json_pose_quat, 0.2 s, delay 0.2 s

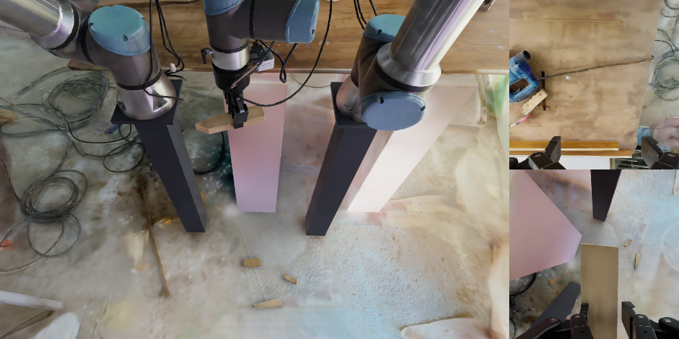R -87 47 30, 0 0 -100, -94 -34 0, 39. L 375 350 406, 45 0 -89, 0 100 0, 88. Camera -616 -16 607, 55 2 -84, 3 -100 0
{"right": {"position": [-0.087, 0.047, 0.030], "rotation": [0.000, 0.819, -0.574, 0.001], "gripper": 0.039}, "left": {"position": [0.375, 0.350, 0.406], "rotation": [0.234, -0.001, 0.972, 0.002], "gripper": 0.088}}

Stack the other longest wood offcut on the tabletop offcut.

{"right": {"position": [0.083, 0.061, 0.046], "rotation": [0.001, 0.775, -0.632, 0.001], "gripper": 0.000}}
